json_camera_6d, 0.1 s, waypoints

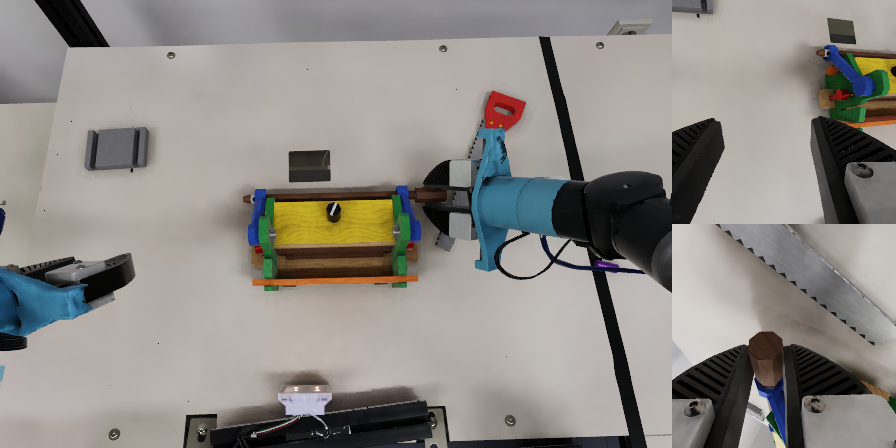R 129 -39 623, -51 -13 85, 2 99 17, 20. L -240 44 467, 31 -22 93, 94 -6 -33, 60. Camera 619, 0 -34 -94
{"right": {"position": [0.129, -0.039, 0.623], "rotation": [0.861, -0.105, 0.498, 0.024, 0.986, 0.167], "gripper": 0.020}, "left": {"position": [-0.240, 0.044, 0.467], "rotation": [-0.127, -0.973, -0.191, 0.943, -0.059, -0.328], "gripper": 0.060}}

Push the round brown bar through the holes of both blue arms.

{"right": {"position": [0.126, -0.040, 0.623], "rotation": [0.858, -0.112, 0.501, 0.029, 0.985, 0.170], "gripper": 0.000}, "left": {"position": [-0.241, 0.045, 0.468], "rotation": [-0.136, -0.975, -0.177, 0.940, -0.071, -0.332], "gripper": 0.060}}
